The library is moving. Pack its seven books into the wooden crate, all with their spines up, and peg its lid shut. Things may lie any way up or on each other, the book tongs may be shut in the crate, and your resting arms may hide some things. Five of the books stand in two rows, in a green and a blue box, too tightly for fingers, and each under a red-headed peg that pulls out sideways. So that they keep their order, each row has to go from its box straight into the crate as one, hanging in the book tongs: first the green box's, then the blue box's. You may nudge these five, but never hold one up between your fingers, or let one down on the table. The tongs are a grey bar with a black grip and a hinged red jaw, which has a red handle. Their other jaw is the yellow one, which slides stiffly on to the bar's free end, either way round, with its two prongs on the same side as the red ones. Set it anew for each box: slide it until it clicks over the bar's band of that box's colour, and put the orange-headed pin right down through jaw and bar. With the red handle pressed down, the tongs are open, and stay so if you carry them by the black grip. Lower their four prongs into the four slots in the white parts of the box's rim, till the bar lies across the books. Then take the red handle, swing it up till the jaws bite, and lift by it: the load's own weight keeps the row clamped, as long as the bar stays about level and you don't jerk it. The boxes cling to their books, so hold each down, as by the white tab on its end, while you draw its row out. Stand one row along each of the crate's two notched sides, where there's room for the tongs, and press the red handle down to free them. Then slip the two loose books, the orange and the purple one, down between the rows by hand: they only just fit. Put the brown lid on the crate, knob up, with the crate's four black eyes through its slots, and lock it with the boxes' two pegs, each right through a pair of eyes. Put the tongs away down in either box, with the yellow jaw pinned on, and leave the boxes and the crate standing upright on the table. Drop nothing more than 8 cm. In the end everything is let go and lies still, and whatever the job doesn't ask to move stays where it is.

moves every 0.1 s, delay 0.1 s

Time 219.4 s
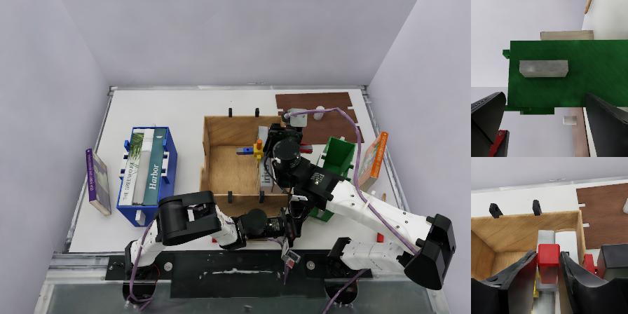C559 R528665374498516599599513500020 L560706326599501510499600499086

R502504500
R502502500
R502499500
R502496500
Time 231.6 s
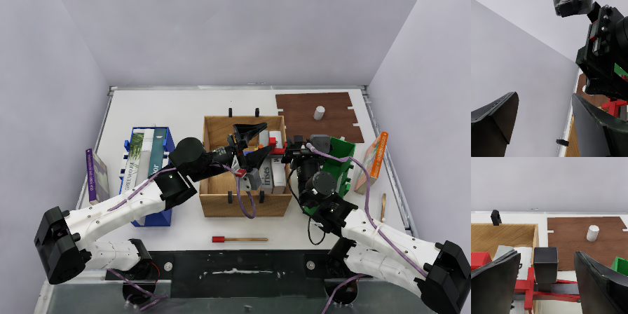C559 R546667371501489599600501499056 L522639351594486530528581449058

R499497500 L505482526489495497500
L506484527487493496500
L507487528484490495500
L502488531480490493495
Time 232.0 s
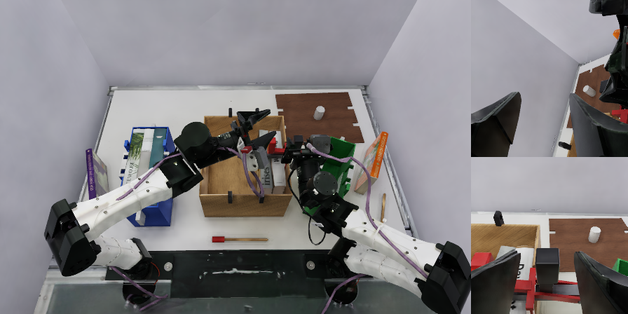C559 R546666371500489599600501500056 L526635359592486536534575443054

L494491532478490492495
L478500522476492493494
L467503514474494494500
L460506501473496494500
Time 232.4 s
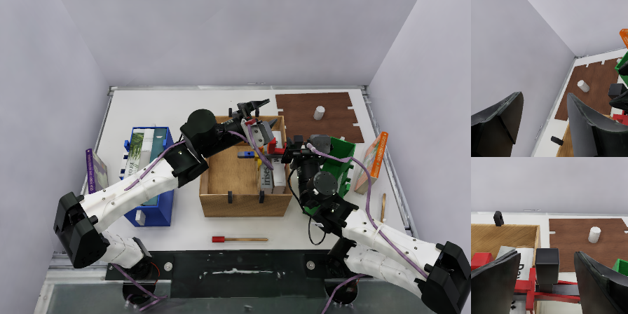C559 R546666371500489599600501500056 L523636368588490547543560432048

L455505489472497493500
L456509480471499492500
L462518476470501492500
L477520482476502495500
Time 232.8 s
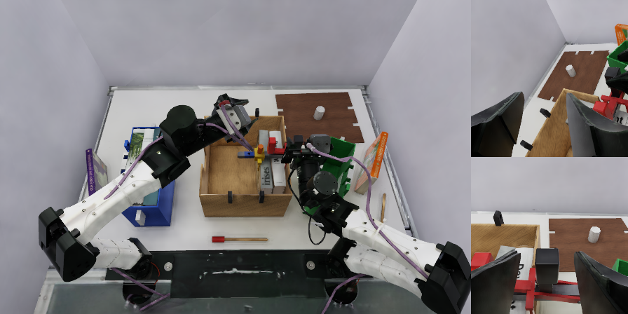C559 R546666371500489599600500500056 L510635366584494553551539423047

L485527484476503494500
L489527485477503494500
L489525485479503494500
L489516484483502494500
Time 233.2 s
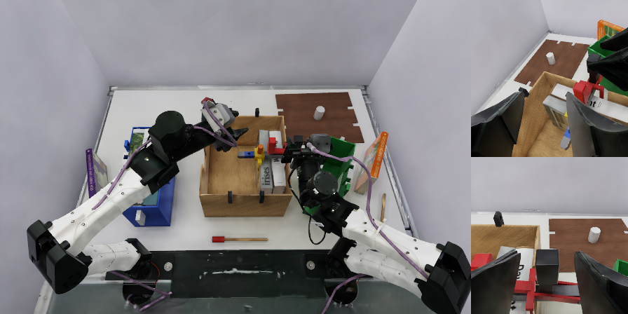C559 R546666371500489599600500500056 L506643363585501553552519417047

L491508484487503494500
L492508485490503494500
L492509488491502496500
L493509489492502496500
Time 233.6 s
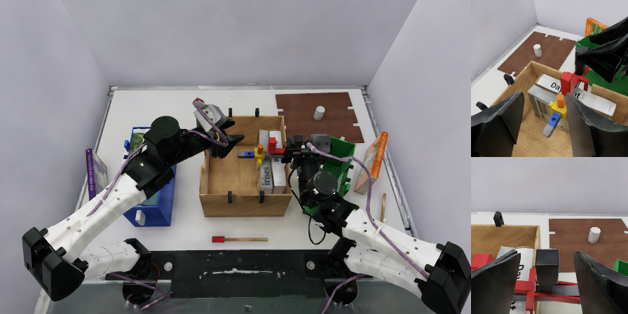C559 R546666371500489599600500500056 L503646360585502553552507415047

L494505490493502496500
L493504490494502496500
L494502491495502496500
L496500492497502497500
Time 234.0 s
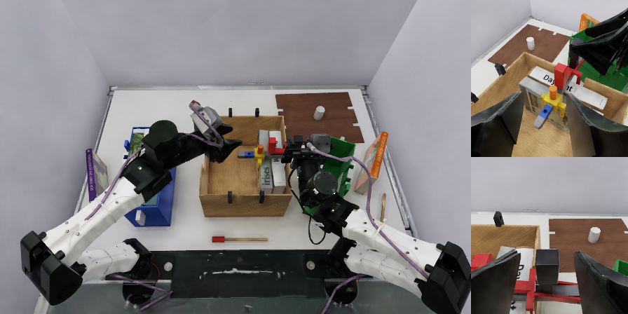C559 R546666371500489599600500500056 L502649358585504552552500415047

L497497494499502498500
L498496495
L498496495
L498496495
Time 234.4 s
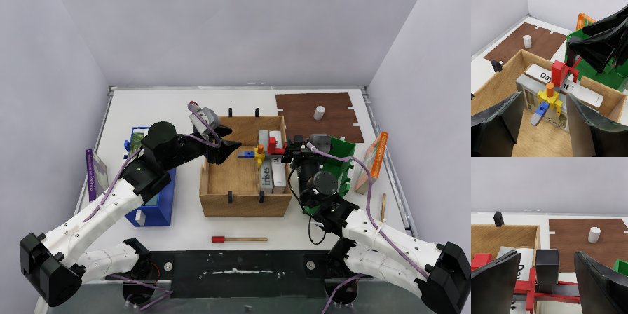C559 R546666371500489599600500500056 L502649358586504552552498414047

L498496496
L498498497
hold
hold
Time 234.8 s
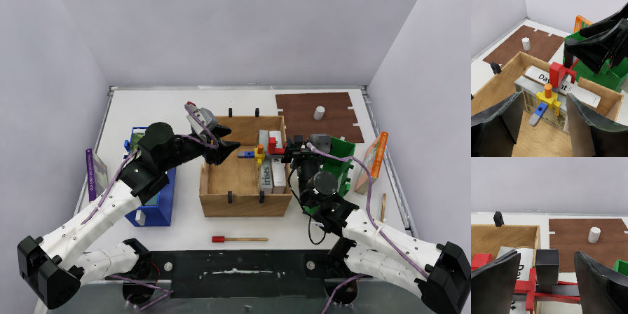C559 R546666371500489599600500500056 L501648357586502551551498414047

hold
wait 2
R499507503
R498512506501499500500
R498512506
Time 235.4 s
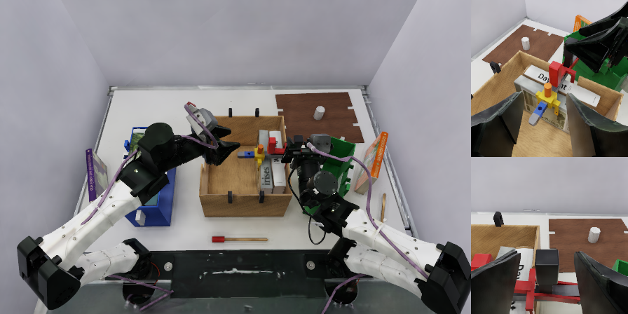C559 R546666371501488599600501499056 L501648356586502551551498414047

R496517507
R496520505
R496522505
R497521504
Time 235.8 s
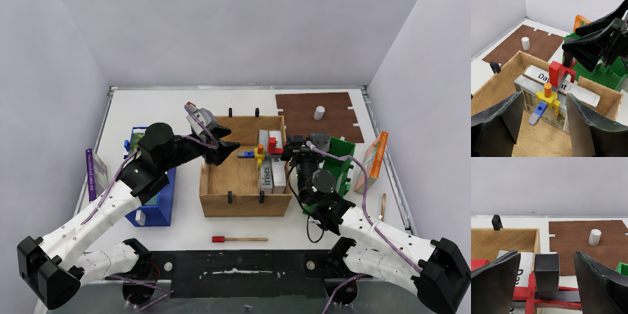C559 R546668373501487599600501499056 L501648356586502551551498414047

R497519503
R498519503
R498520504
R498520504
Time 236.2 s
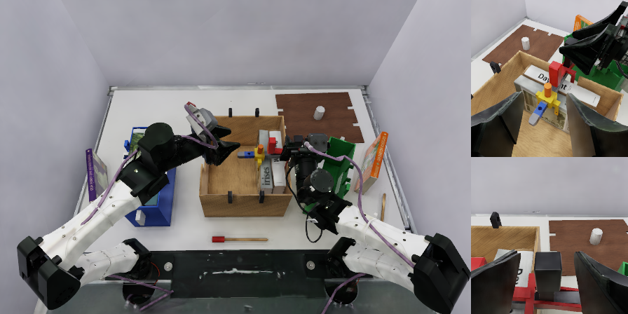C559 R546670375501487599600501499056 L501648356586502551551498414047

R498518502
R498515500
R498513499
R499513499
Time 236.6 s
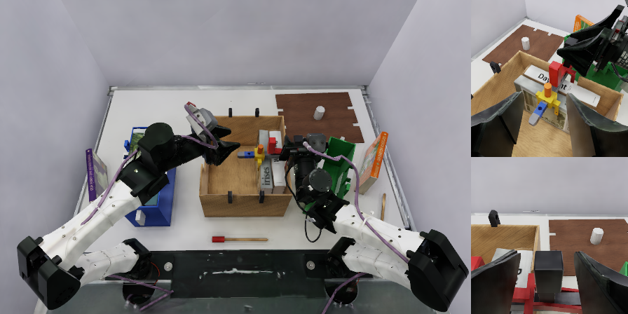C559 R545671375501487599600501499056 L501648356586502551551498414047

R499514499
R499513499499499499491
R499507499500499499491
R499502500501500500493
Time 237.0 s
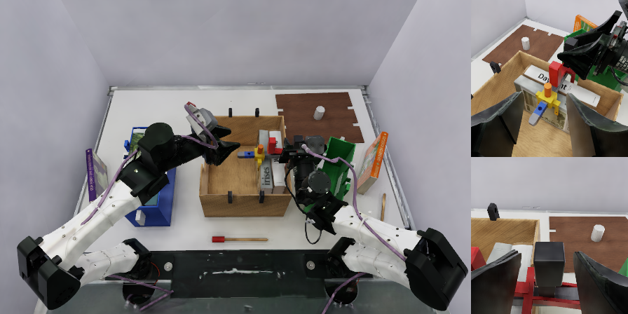C559 R545675375500488599600499500048 L501648356586502551551498414047

hold
hold
hold
R501500499500500499492
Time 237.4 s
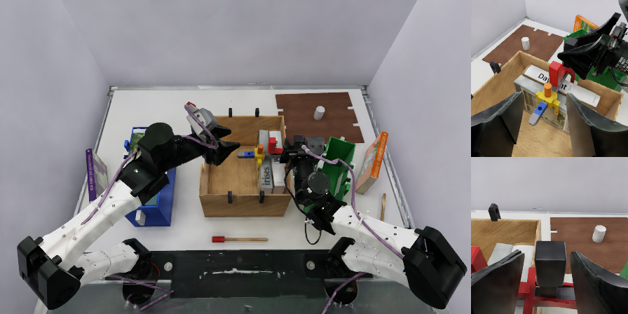C559 R545674375500487599600501500048 L501648357586502551551498414047

R501501499499500499492
R501501499499500499495
hold
hold
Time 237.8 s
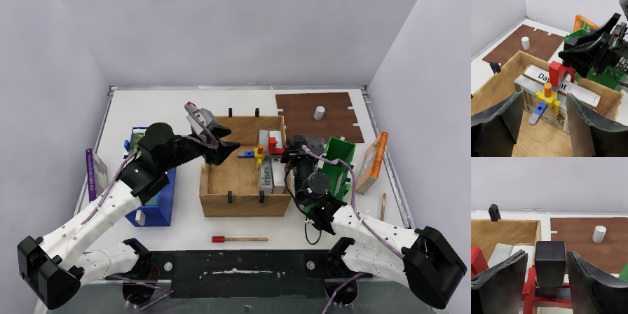C559 R545674375500487599600501500040 L501648357586502551551498414047

hold
R501501500499500499460
R500501500499500499460
R500501500500500500473
R499501500500500500475
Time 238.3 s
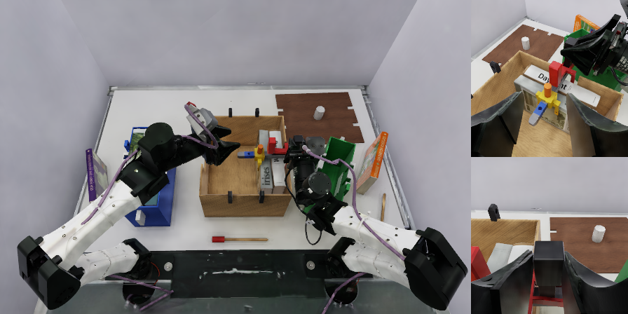C559 R545674375500487599600500500026 L501648357586502551551498414047

R499501500500500500475
R500501500500500500475
R500501501
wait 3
R500497500 L511501507
R499492501501500501490 L522501515500499500500
R499487501502500502490 L532503520
R500483501502500502490 L537497521502499499500
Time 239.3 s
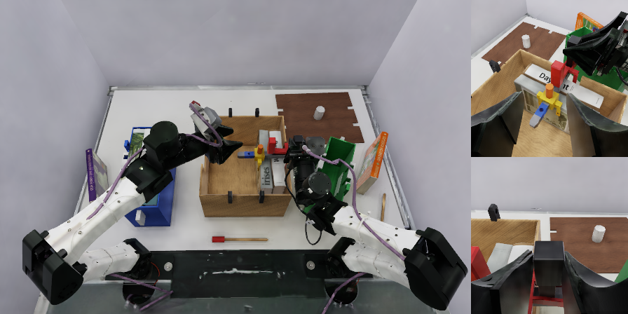C559 R545674375500487599600500500026 L506654361586507551551497414047

R499479501502500502490 L525484513505499496500
R499474501502500502490 L513474506507499494500
R499470500503500503490 L503471501507499494500
R500466500504500504490 L502472499506500495500
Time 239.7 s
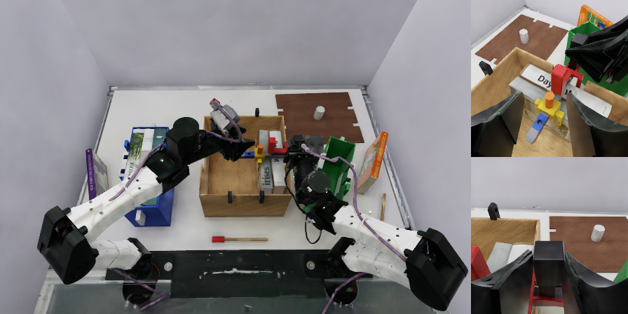C559 R545674375499489599600498500026 L512656364585507552552497415047

R501461499505500505490 L502475498505500496500
R501457500506500505490 L502477497504500496500
R501451499507500506490 L502479497504500497500
R501447499508500508490 L501486497502500498500
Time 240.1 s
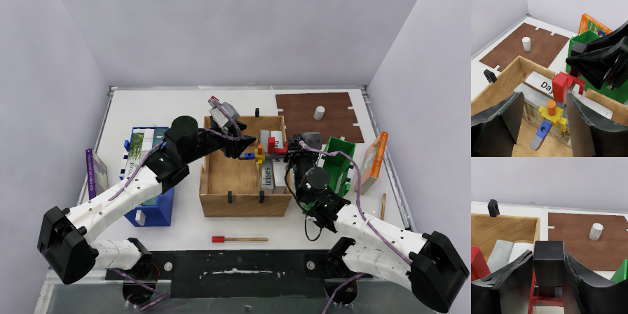C559 R544673375498493600600494502026 L512652364585503552552498415047

R502440498509500509490 L499492498
R504433498510501510490 L498497498
R504429498510501511490
R505429498511502511490 L499503499
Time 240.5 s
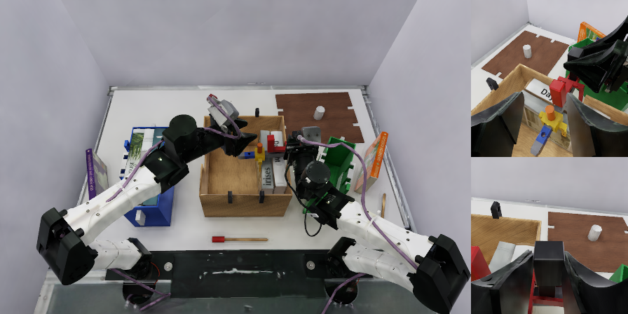C559 R544667376497495600600492503026 L512649364585501552552499415047

R505434497510502510490 L500505500
R506441496509502510490 L500505500
R506445496509501510490 L500505500
R506447496509501510490 L500505500
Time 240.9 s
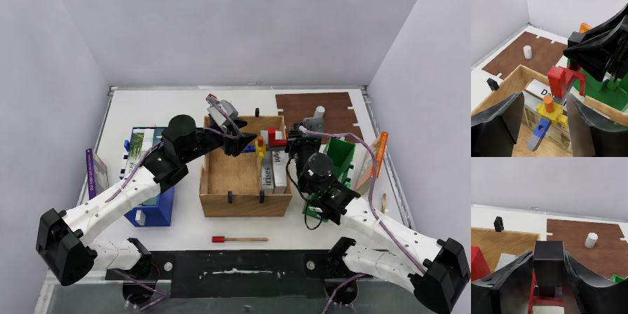C559 R544661376497496600600491502026 L512649364585501552552499415047

R506447496510501511490 L500504500
R505446496510501511490 L500503500
R505445496510501512490 L500502501
R505445496511501512490 L501502501
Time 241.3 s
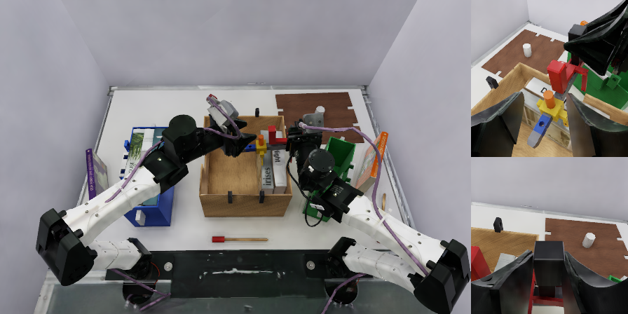C559 R544658376497497600599489502026 L512650364585502552552499415047

R505449496511501512490
R505453496511501512490
R506456496511501512490
R506455496511501512490
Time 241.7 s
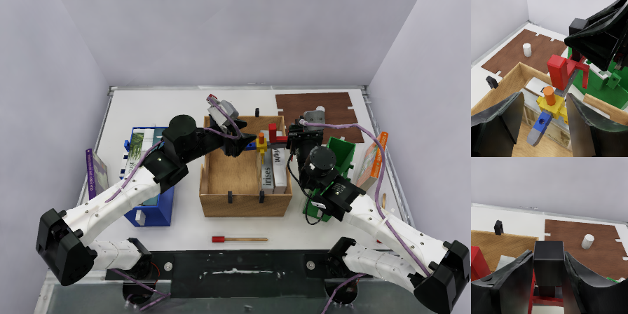C559 R544657376497498600599489502026 L512650364585502552552499415047

R505454496511501513490
R505454496511501513490
R505456496511501512490
R505466497509501511490
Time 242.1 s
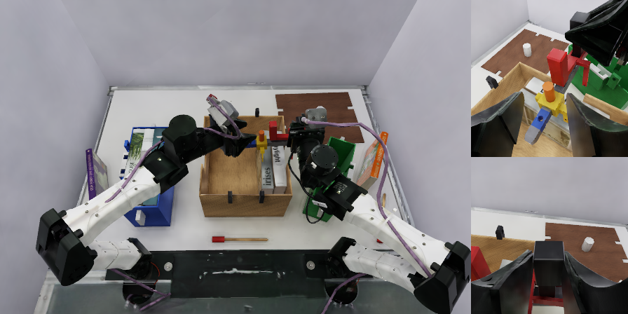C559 R544651376498493600600493502026 L512650364585502552552499415047

R503479498507501508490
R500491500504501505490
R498499502
R498503502
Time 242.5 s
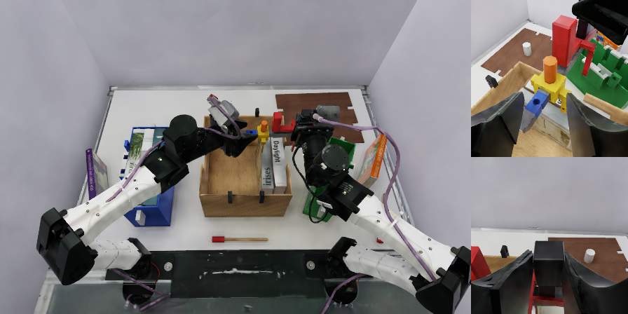C559 R546644375500487599600500500026 L512650364585503552552498415047

R498505502
R497507502
R497508502498499498490
R497508502498499498490
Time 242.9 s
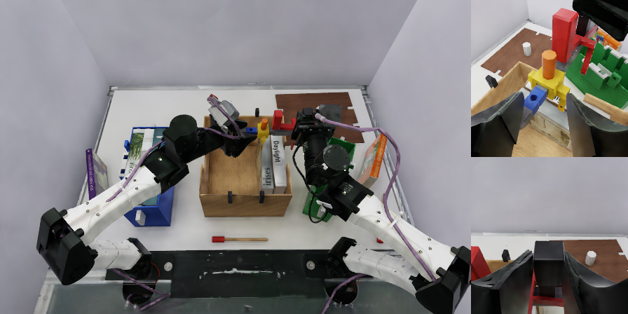C559 R545643375500486599600501500026 L512650364585503552552498415047

R498506501
R498506500
R499505500
R499505500
R500505500
R499505500
R499505500
R499505500
R499504500
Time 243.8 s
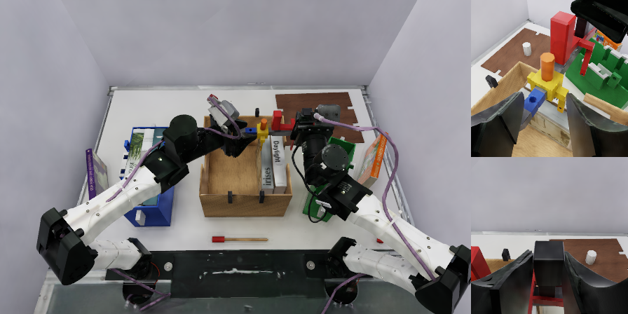C559 R545644375500486599600500500026 L512650364585503552552498415047

R499503500
hold
hold
hold
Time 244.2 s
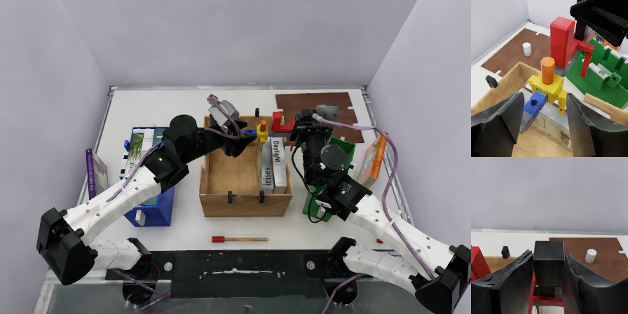C559 R545645375500487599600499500026 L512650364585502552552498415047

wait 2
L505499502501501499500
L511497505
L516497507
L517495508501501499500
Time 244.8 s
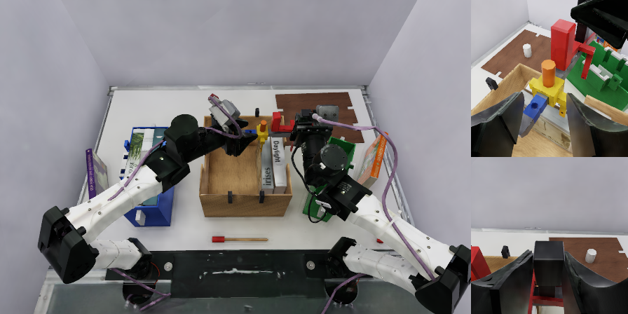C559 R545645375500487599600499500026 L514651365586502552552498414047

L513493505
L510493505
L508494504
L508495504
